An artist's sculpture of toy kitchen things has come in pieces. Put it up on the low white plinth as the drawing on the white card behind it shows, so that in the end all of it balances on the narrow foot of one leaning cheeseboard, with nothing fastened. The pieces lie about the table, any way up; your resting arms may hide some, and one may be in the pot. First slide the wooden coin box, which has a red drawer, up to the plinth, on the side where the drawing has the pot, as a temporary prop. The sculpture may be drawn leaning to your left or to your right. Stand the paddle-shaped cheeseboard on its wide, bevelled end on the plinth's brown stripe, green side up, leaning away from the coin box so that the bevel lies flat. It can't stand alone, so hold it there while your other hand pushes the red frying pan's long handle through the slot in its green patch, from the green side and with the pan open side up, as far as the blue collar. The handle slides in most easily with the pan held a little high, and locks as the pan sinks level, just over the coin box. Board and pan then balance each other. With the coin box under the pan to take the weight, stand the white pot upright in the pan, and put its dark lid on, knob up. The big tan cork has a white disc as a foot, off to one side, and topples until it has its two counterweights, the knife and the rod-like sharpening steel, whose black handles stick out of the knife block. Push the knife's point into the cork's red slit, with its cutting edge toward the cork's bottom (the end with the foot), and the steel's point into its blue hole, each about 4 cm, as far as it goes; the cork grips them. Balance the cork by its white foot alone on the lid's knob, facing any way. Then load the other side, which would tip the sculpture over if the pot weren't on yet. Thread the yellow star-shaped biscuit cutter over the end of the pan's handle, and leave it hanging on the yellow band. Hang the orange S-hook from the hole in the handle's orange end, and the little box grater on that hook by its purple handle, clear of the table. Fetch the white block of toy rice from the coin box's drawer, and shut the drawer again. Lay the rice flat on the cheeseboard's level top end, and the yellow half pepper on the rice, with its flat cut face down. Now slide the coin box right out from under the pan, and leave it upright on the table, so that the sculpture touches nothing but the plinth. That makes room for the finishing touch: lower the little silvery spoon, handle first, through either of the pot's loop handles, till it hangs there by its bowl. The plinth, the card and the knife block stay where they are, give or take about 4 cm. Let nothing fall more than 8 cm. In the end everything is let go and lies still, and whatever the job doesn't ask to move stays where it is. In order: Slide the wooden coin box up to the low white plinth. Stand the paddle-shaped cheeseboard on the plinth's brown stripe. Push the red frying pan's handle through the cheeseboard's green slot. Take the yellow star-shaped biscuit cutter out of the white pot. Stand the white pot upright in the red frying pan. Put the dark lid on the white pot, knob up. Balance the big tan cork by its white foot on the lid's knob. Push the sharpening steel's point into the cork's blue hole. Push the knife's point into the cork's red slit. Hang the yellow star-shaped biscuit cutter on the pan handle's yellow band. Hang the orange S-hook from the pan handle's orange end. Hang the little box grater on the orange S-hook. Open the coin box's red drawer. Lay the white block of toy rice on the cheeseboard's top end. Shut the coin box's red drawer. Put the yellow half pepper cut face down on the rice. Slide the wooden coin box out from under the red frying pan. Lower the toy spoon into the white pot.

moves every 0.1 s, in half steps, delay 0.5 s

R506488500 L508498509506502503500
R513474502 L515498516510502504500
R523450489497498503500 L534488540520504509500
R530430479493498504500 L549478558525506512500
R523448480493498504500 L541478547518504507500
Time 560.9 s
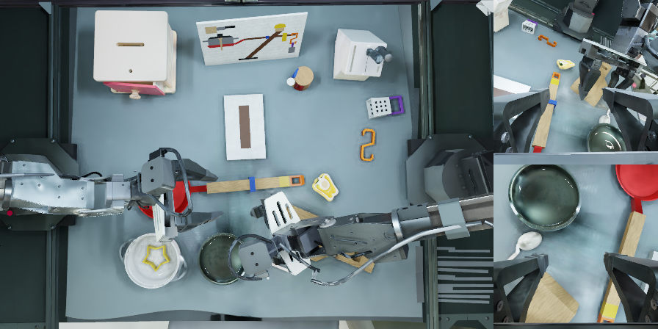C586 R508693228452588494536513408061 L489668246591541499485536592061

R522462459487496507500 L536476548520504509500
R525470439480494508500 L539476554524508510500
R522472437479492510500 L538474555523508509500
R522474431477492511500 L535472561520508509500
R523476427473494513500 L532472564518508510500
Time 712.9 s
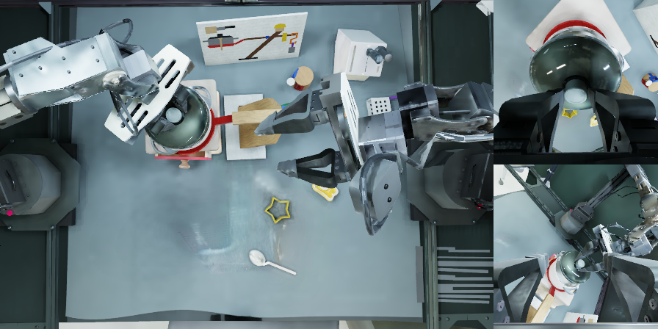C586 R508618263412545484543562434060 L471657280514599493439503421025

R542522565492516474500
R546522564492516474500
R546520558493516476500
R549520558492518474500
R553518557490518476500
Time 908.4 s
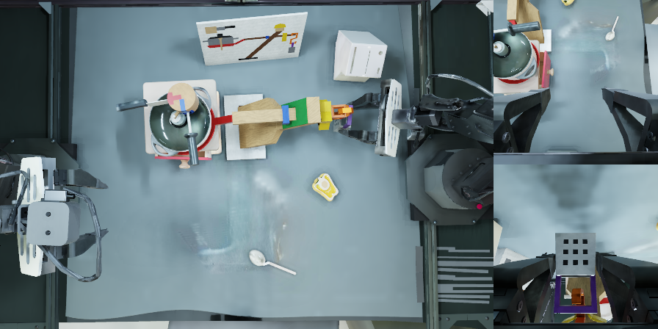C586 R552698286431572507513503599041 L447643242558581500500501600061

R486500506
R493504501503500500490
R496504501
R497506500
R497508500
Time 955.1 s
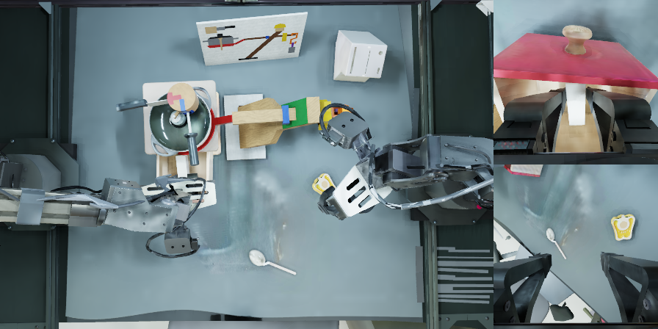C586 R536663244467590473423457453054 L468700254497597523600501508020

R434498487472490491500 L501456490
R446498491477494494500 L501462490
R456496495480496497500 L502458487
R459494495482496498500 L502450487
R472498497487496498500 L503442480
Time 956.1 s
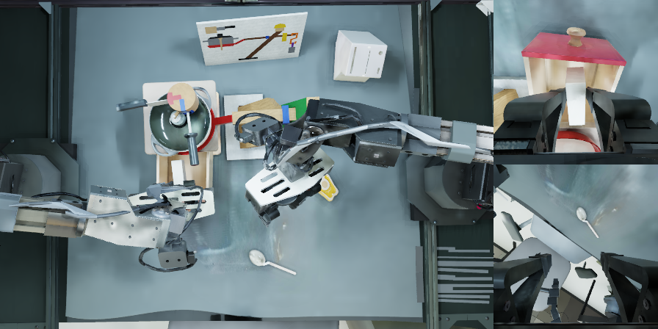C586 R514662237487580442418458460054 L468685250497597523600501508020

R499484501 L544496437516482473490
R499484501 L543502432516482470490
R499484501 L530500454510490479490
R497484503 L529500452509492477490
R497486503 L534500447509486472490
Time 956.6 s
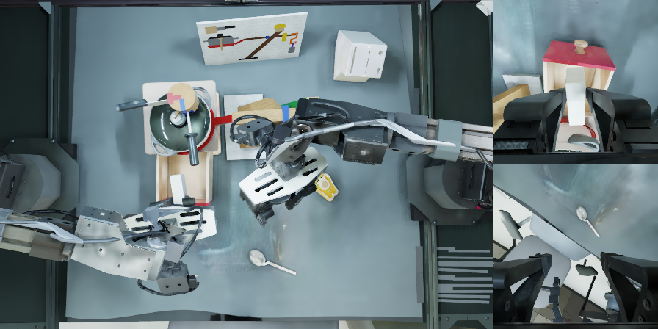C586 R514663237488580441418459460054 L471677240502596527599494514020

R497486503 L529500452507490476490
R497486503 L525500439504494473490
R500488503 L526500435503490469490
R500488503 L523498444502492473490
R499488501 L529494444502492470490
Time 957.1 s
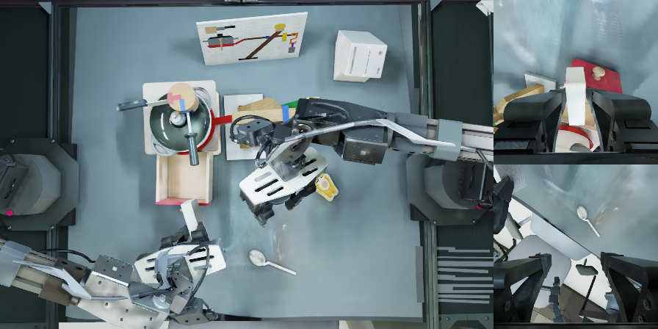C586 R514662237488580441418459460054 L478678228515591537593474525020

R500488503 L537490449500488463490
R500488503 L557480481503486460490
R499488504 L568472509506486460490
R499488501 L555474524506488472490
R499488501 L559470534504488470490
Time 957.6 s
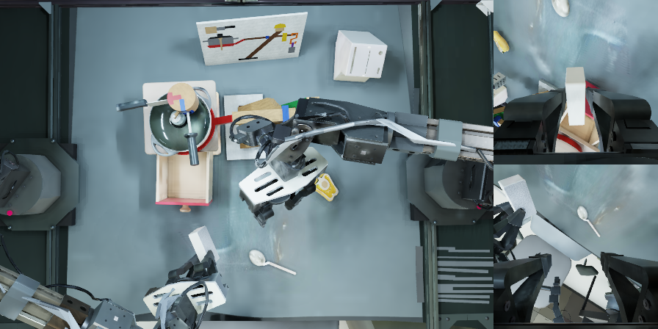C586 R514662237488580441418458460054 L483679215530586541584456531020

R500488503 L569462539505486465490
R500488503 L553472532503488472490
R500486503 L556466534504488470490
R500488503 L562462534505490465490
R499488501 L552466530503492472490
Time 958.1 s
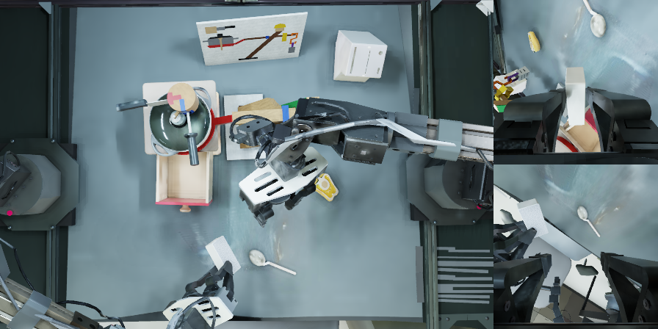C586 R514662237488580441418458460054 L493676213546575548567436537020

R499488504 L548466529503492475490
R500488503 L545466529503492475490
R499488501 L544466527503494475490
R500488503 L538468524502494476490
R500488503 L525476520502496484490
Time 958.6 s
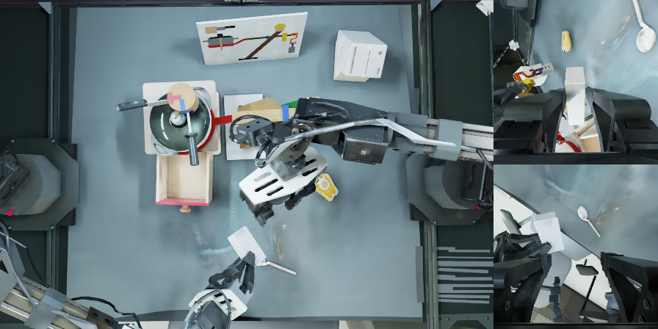C586 R513662237488580441418458460054 L505671219557562553549422540020

R499488501 L522478517502498487490
R499488501 L521476516500498486490
R500488503 L521476516500496486490
R499488501 L521474519500496486490
R499488501 L518478516502496487490
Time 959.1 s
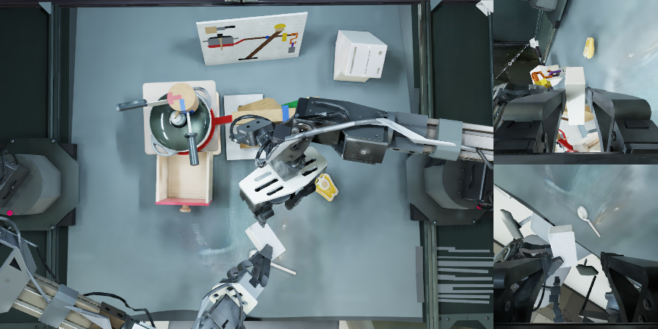C586 R514662237488580441418458460054 L512667222563553557535415540020

R500488503 L513486513501498493490
R500488503 L508492509
R499490501 L506492509
R500488503 L506490509
R499488501 L506486509
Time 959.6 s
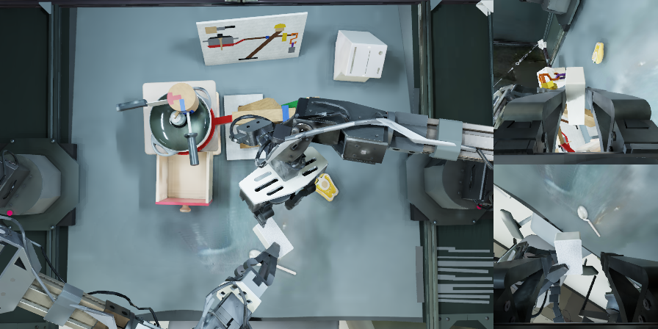C586 R514662237488580441418458460054 L515665223566548558529413540020

R500488503 L506486509
R500488503 L504486510
R499490501 L504486510
R499488501 L504484510
R500488503 L504486507
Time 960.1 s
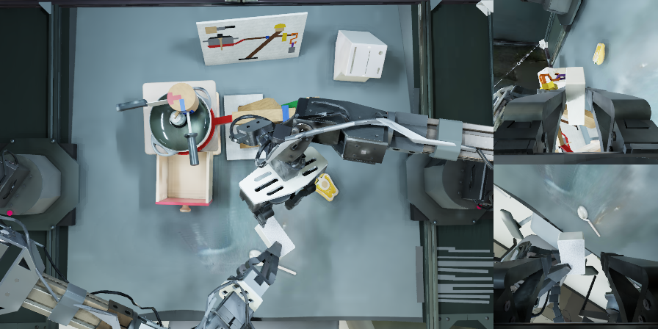C586 R514662237488580441418458460054 L515666223566548558529413539020

R500488503 L504486510
R499490501 L504488507
R500488503 L503488509
R500488503 L503488509
R500488503 L503488509
R500490503 L504488507
R499490501 L503488509
R499488501 L501490507
R499490501 L503490506
R499490501 L503488506
R499490501 L501490504
R499490501 L503490506
R501490501 L501490504
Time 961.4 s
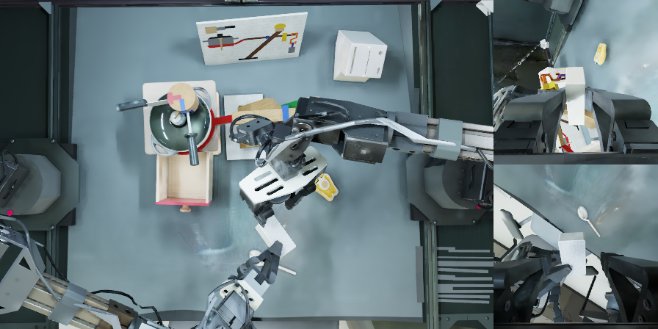C586 R513662237488580441418458461054 L516666223566547558528412539020

R501490501 L503488506
R500492500 L501490504
R500494500 L500490503
R500494500 L500492500
R500494500 L500490500
R500492500 L500492500
R500494500 L500492500
R500494500 L500492500
R500494500 L500490500
R500494500 L500490500
R500494500 L500492500
R500494500 L500490500
R500494500 L500492500
R500494500 L500492500
R500494500 L500494500
L500494500
L499494501
L499494501
hold
